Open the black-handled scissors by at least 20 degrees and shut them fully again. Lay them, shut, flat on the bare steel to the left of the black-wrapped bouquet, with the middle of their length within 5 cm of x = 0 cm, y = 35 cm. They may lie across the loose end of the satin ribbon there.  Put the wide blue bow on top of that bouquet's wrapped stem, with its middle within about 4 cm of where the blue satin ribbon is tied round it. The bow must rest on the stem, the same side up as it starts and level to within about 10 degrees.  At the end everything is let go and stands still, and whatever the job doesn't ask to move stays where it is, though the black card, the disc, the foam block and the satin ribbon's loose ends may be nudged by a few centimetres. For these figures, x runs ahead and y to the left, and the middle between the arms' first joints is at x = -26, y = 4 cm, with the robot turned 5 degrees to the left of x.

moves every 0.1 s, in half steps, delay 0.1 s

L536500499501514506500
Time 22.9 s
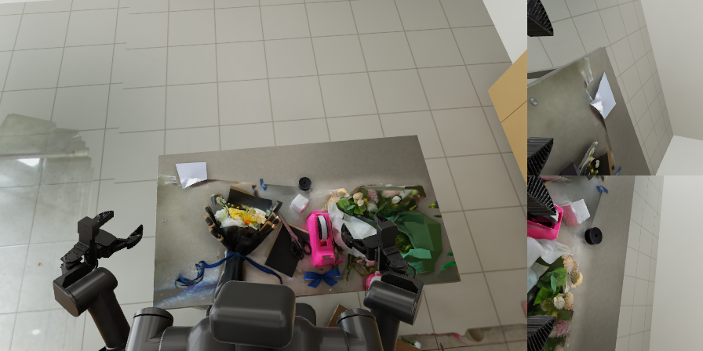C566 R577782335478557579596500527105e572772214 L389781337534557575591501458105e410773225

L570498498501526512500
L606498495499540516500
L624500495500546518500
L632500494500550520489e459478492
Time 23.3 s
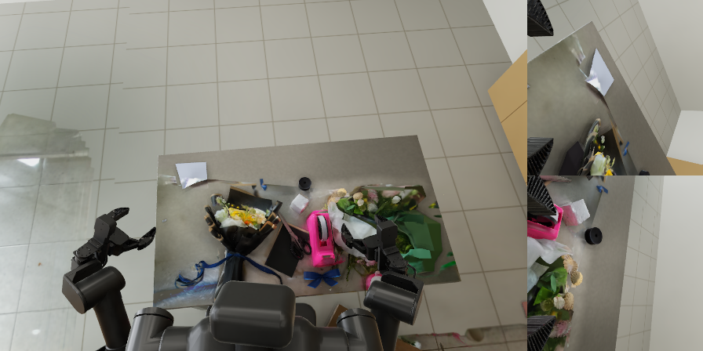C566 R577782335478557579596500527105e572772214 L411780337547561563574511434105e406771224

L634500490500550520489e452478502
L631500489502550522483
L633500488502550520487
L633496488502550520484
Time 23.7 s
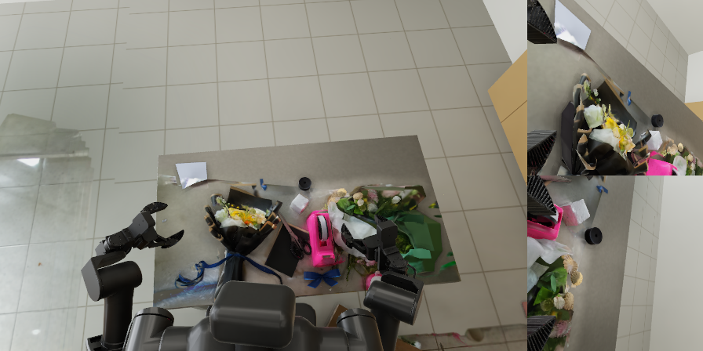C566 R577782335478557579596500527105e572772214 L434780335556568548549520415089e399767228

L631494489502550520489
L631496487504552520485
L631496485504552520489
L631500483504552520484
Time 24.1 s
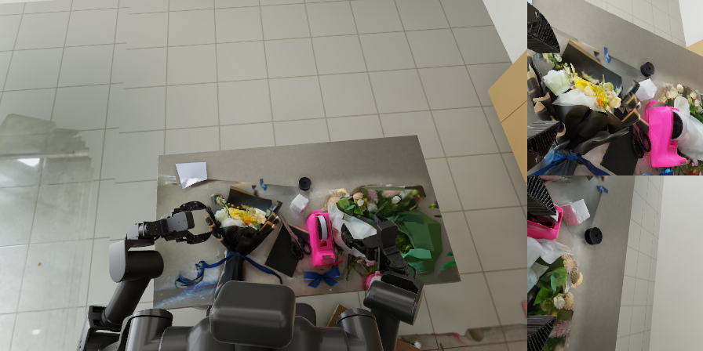C566 R577782335478557579596500527105e572772214 L464780331559576526508526404070e393763247

L627504483504550520489
L625512481504550522484
L627516481506550522488
L627522479506550522483
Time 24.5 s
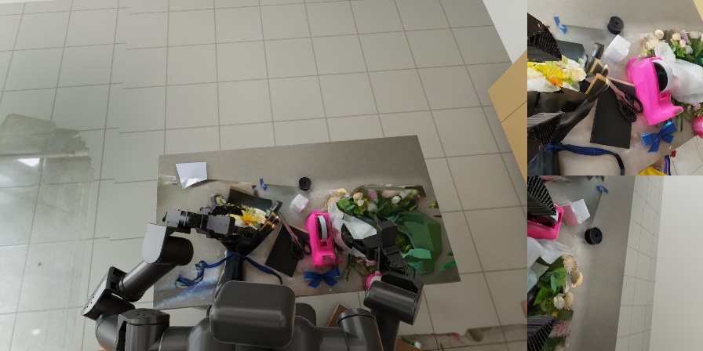C566 R577782335478557579596500527105e572772214 L486782328554583510475528407055e397761267

L625528479506548524488e570474614
L620534477506548524484e578466610
L617538478506548526489
L616546476506546528493
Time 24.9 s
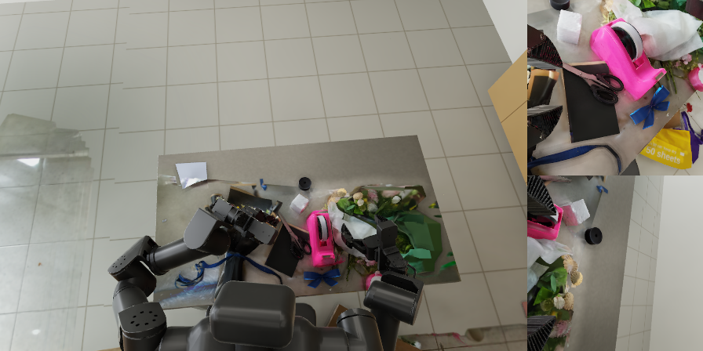C566 R577782335478557579596500527105e572772214 L510789323541591497441524423038e414756287

L615550478506544526500
L604568477506540524500e608456561
L595582480506538524500e606454547
L555584491506524520500
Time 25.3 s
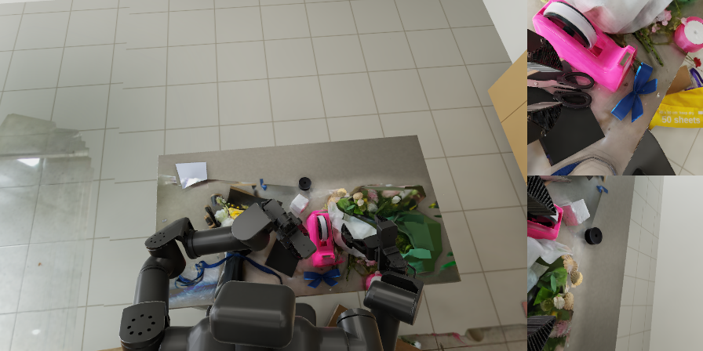C566 R577782335478557579596500527105e572772214 L533801318524597491418515445036e434752298

L528578496503512510500
L506548501
L502518498
hold
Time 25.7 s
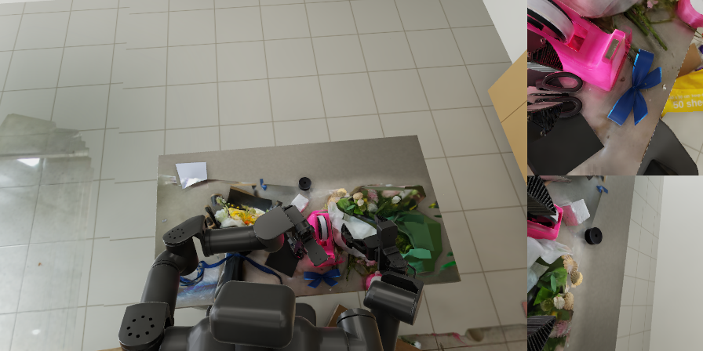C566 R577782335478557579596500527105e572772214 L536811317519598491414512450036e442751299

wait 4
L498524498
L496548498498500502500
L492564495494500503500
L492564495
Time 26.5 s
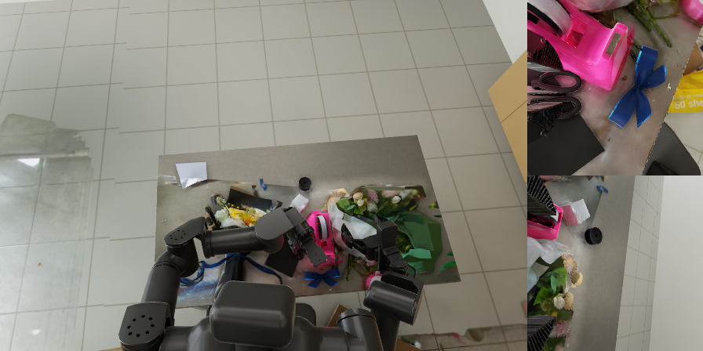C566 R577782335478557579596500527105e572772214 L536820317519598490414512450036e442752298

L494552495
L496540496
L498528500
L498522498
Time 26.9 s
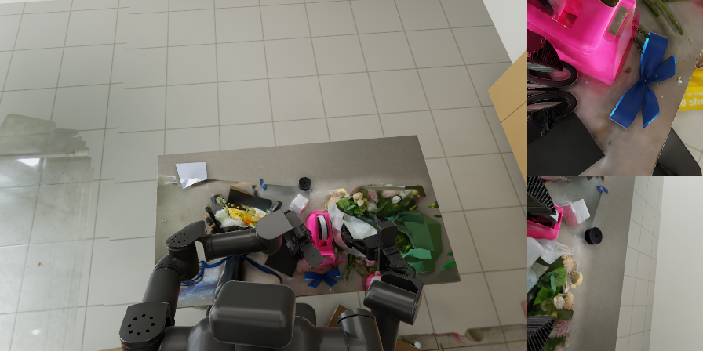C566 R577782335478557579596500527105e572772214 L536827317519598489415511449036e443754297

L485514493505518514500
L471508486510538527500
L475504494510528521500
L486502503507512507500
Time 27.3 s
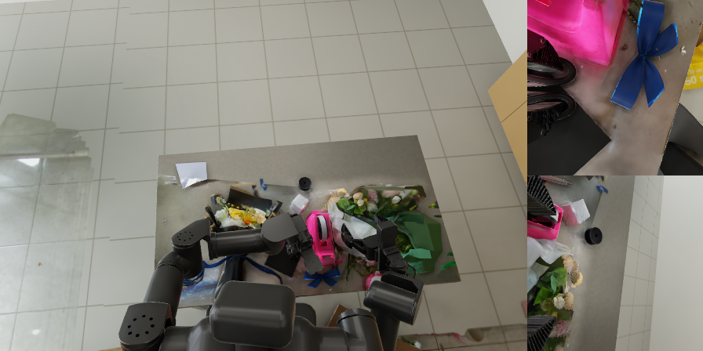C566 R577782335478557579596500527105e572772214 L532829315506600492406503465035e445752298

L490502501504508504515
L488502499506510505515
L488502499506510505522
L490502497506510505514
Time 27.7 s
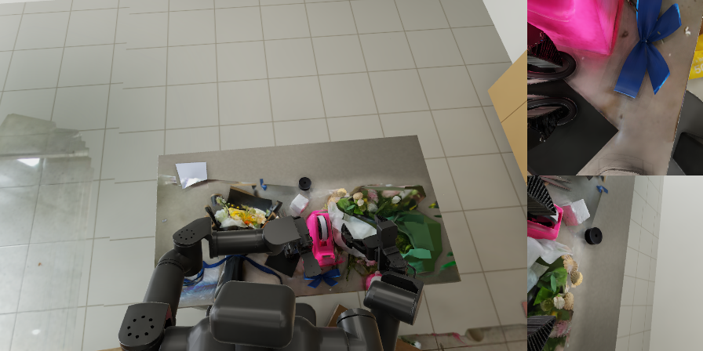C566 R577782335478557579596500527105e572772214 L531829315503600496404502471051e446751299

L488504499506510505519
L488504497506510503513
L492504499504506502509
L496502500
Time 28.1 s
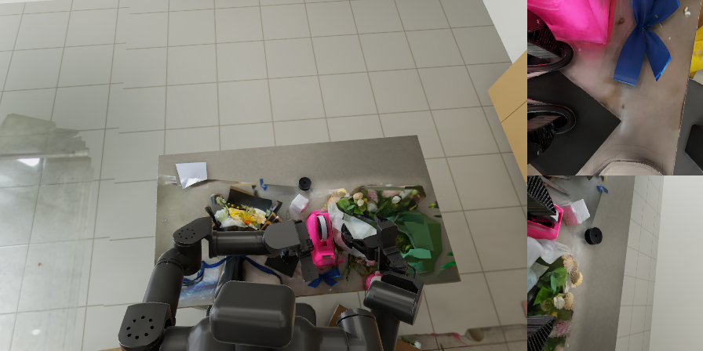C566 R577782335478557579596500527105e572772214 L529830314501600499403501476069e445750299

hold
hold
L498496500500500502460
L498492500500500502460
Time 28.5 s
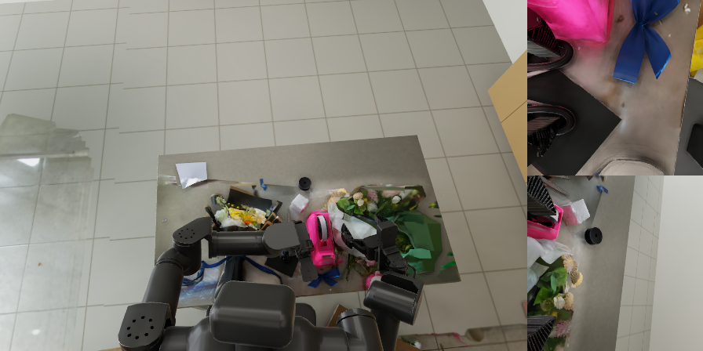C566 R577782335478557579596500527105e572772214 L529830315500600500403500476062e445750299

L500492500500500500460
L502496500500500500460
L500498500500500500469
L500498500500500500475
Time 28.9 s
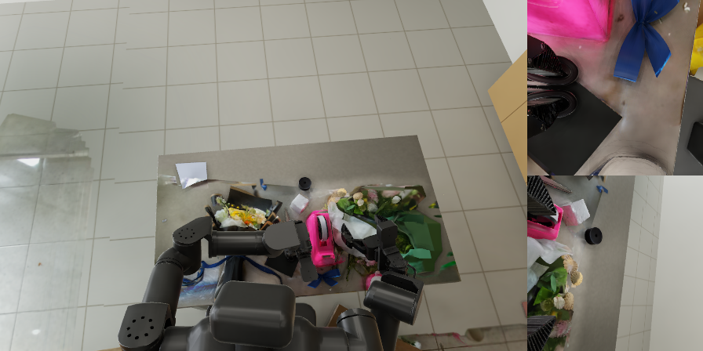C566 R577782335478557579596500527105e572772214 L529829314500600500403500477027e445750300

L500498500500500500475
L500498500500500500475
L500486500
L500474500
L502480502
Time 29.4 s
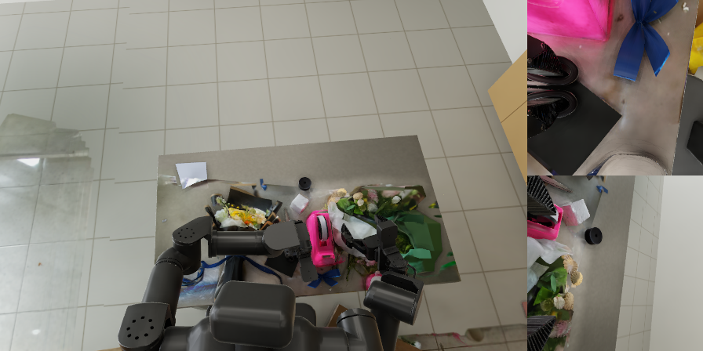C566 R577782335478557579596500527105e572772214 L529827314500600500403500477027e445749300

L502492502
hold
hold
L490478473502512498490
L477458444504524498490
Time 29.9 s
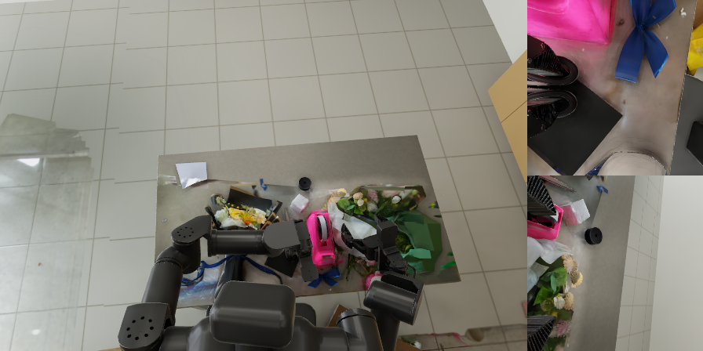C566 R577782335478557579596500527105e572772214 L528825313500600500402500479027e442748301

L462430435508538495490
L452410438510546495490
L426408462514538497490
L408414478514530497490e399438519
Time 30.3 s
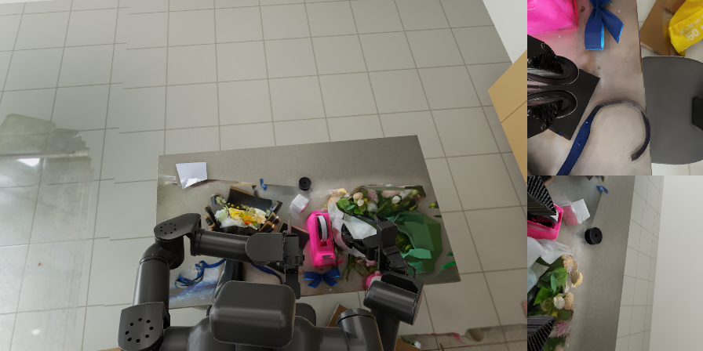C566 R577782335478557579596500527105e572772214 L514807300503600507400503509027e425741303

L389426494512520497490e382432508
L382434500512514497490
L376448503508510499490
L376454505506508499490
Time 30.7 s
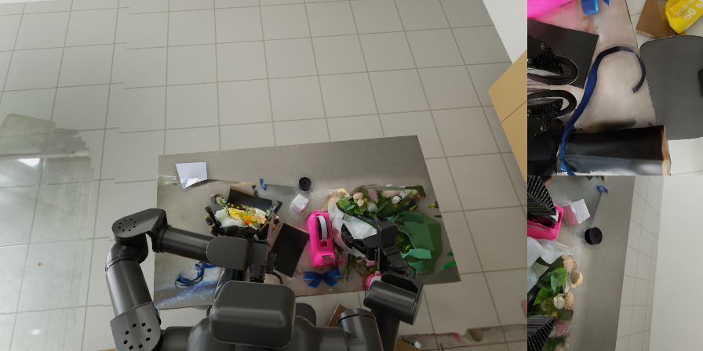C566 R577782335478557579596500527105e572772214 L493796300505599512402503518027e404731300

L372464509506506499490
L369472511506504499490
L367484514504504502490
L365492514
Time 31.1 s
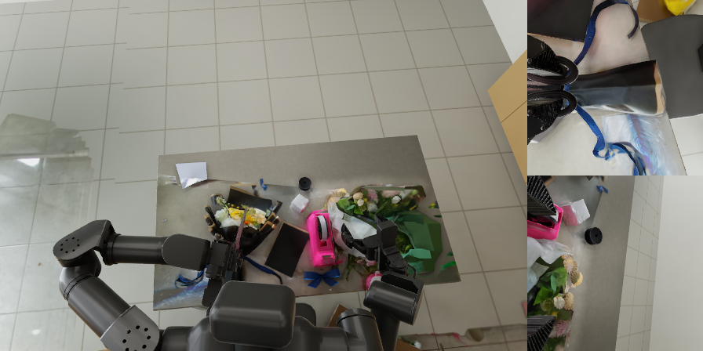C566 R577782335478557579596500527105e572772214 L466791302506599515403502522027e380720284

L365504514498502502490
L365512516498502504490
L367532518497504506490
L371546513493506507490
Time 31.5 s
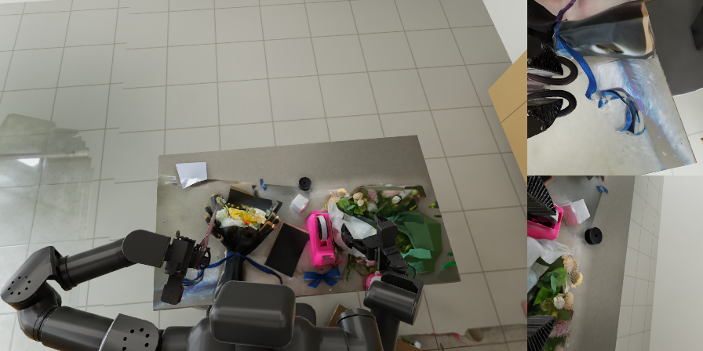C566 R577782335478557579596500527105e572772214 L440794304504599513404501526026e367712265

L380568504489508507490
L389584498487512507490
L410602482484516505490
L426610476484516505490
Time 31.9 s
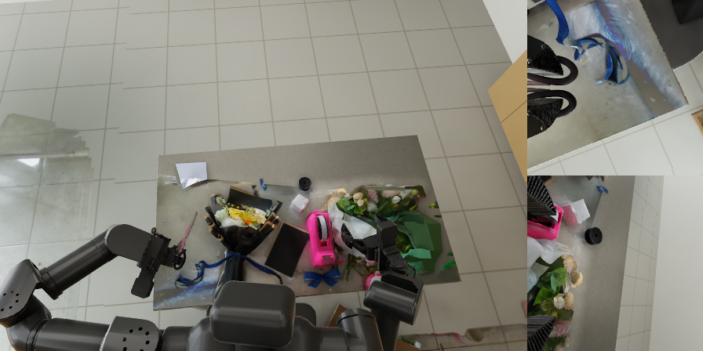C566 R577782335478557579596500527105e572772214 L416812304501600505407499537026e365712259

L456596476488512503490
L476576482494506503490
L491550489
L495534490e504522504
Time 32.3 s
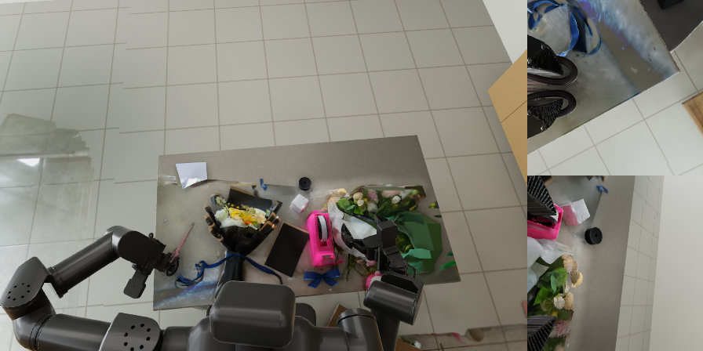C566 R577782335478557579596500527105e572772214 L412825302500600501409499541026e366715260

L498518496e502516500
L500508496
hold
hold
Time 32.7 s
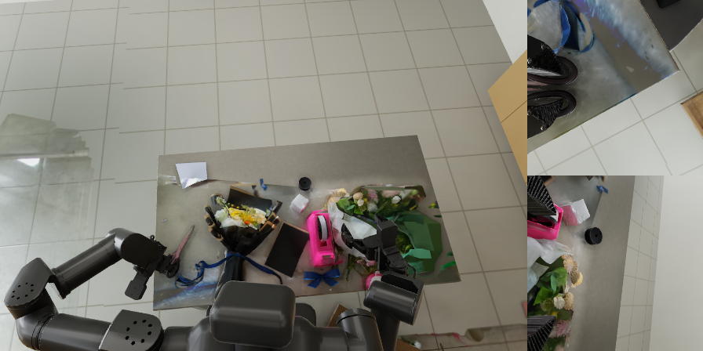C566 R577782335478557579596500527105e572772214 L412827301500600501409499541026e366717261

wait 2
L500504500
L500508500
L500506500498502500514
L500504498498500500507
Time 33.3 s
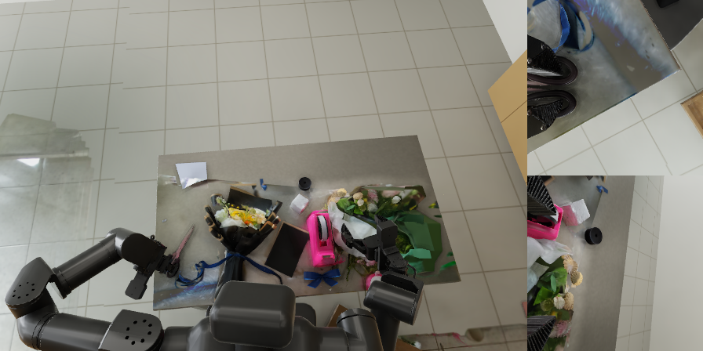C566 R577782335478557579596500527105e572772214 L412828301500600500409500542030e366717261

L500500500500500500505
hold
hold
hold
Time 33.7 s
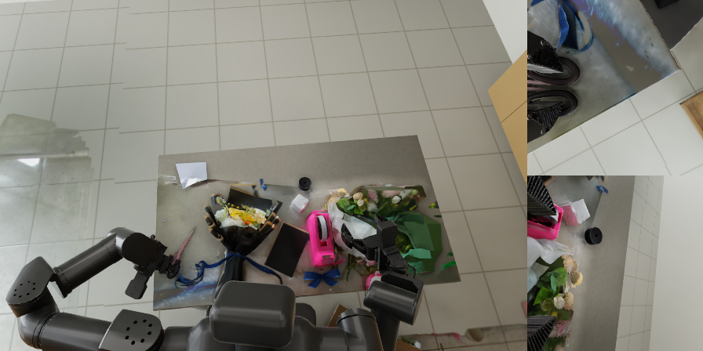C566 R577782335478557579596500527105e572772214 L412828301500600500409500542033e366717261

L500488500
L500476500
L500452504
L501432506
L498428520502502500513
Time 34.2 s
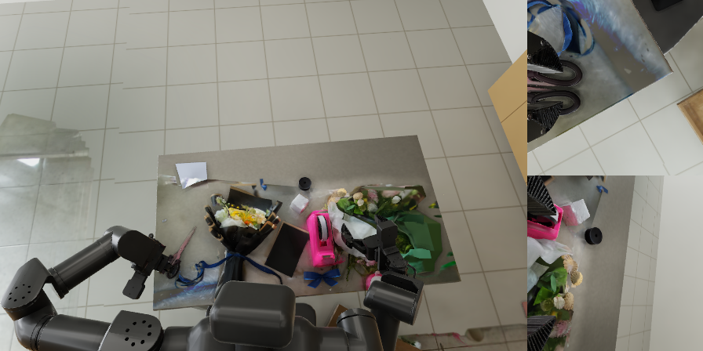C566 R577782335478557579596500527105e572772214 L412820301500600499409500542033e366715260

L497434530502502498513
L495440537502502500540
L493442537502502502539
L498466524502502500529
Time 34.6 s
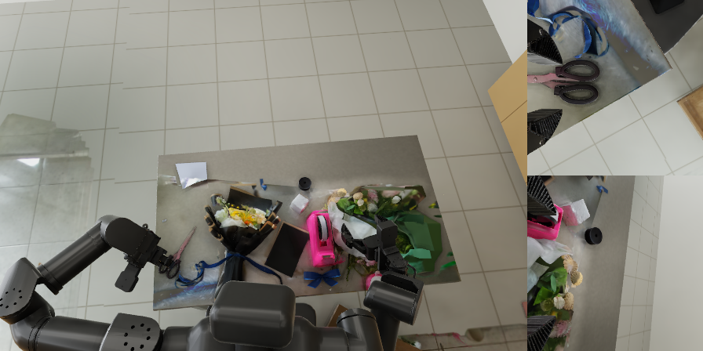C566 R577782335478557579596500527105e572772214 L411807306500600499410500544068e365712260

L499488512502500500512
hold
hold
hold
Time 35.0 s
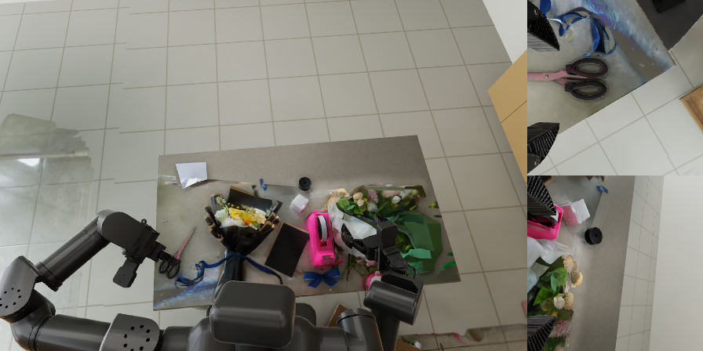C566 R577782335478557579596500527105e575771214 L411806307500600500410500544080e366712261

R479496490495486490500
R458492478488472483500
R439490469486458475495
R429492466483450471495
R425498464483446469488
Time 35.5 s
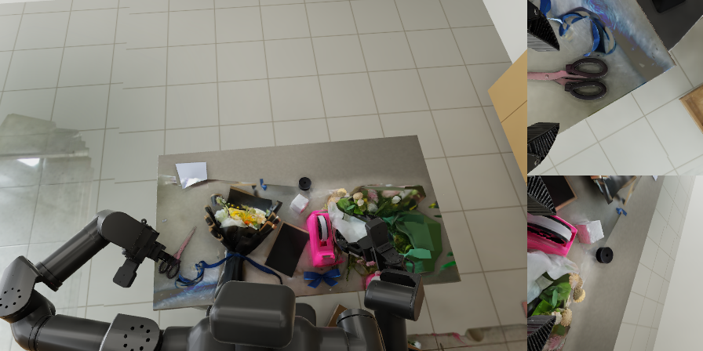C566 R567780329469568566585489551103e590764217 L411806307500600500410500544080e366712261

R425498464485446469490
R428502462487446469484
R432504460489444469488
R440510453491446467483
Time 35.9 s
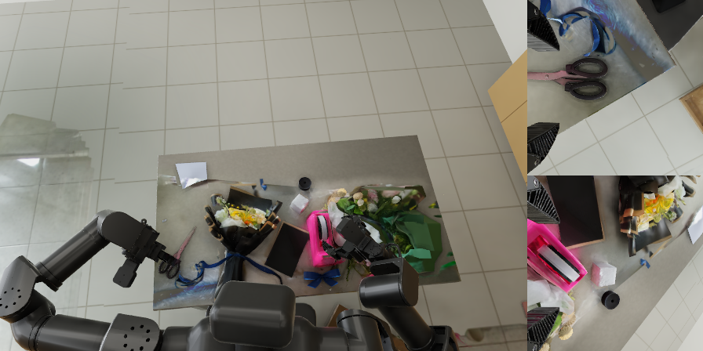C566 R553781322464581546556480580086e609749229 L411806307500600500410500544080e366712261

R445510449493446466488
R455514446495454470485
R466514451498462474490
R472520450496468478487
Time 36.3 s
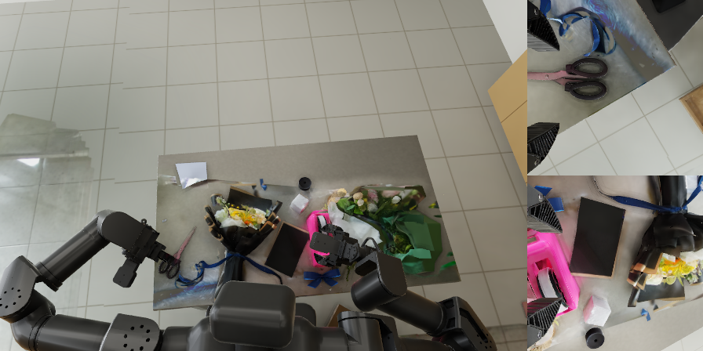C566 R543784311469590531522475594070e620734244 L411806307500600500410500544080e366712261

R478520456496472480490
R484524457498476482485e513402581
R490530457498478482489e501424576
R490570437485480487487e496464547
